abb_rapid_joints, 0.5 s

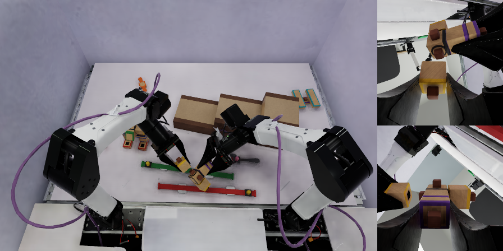R joints 36 96 54 -30 -64 64, 140 0 138, -41 81 -43, -47 -59 -66, 31. L joints -30 94 72 -79 47 -56, 138 66 181, -47 -58 -67, 60 -76 24, 31. Camera -110 32 836, 51 2 -86, 1 -100 -2
T_ROB_R: MoveAbsJ [36.5,96.2,54.1,-29.8,-63.8,63.7], vmax, fine, tool0;
T_ROB_R: g_MoveTo 31.2;
T_ROB_L: MoveAbsJ [-29.6,94.0,71.9,-79.2,47.1,-56.0], vmax, fine, tool0;
T_ROB_L: g_MoveTo 31.0;

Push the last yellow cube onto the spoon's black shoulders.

T_ROB_R: g_MoveTo 0.0;
T_ROB_L: MoveAbsJ [-29.5,92.6,68.3,-76.3,47.9,-73.3], vmax, fine, tool0;
T_ROB_L: g_MoveTo 0.0;
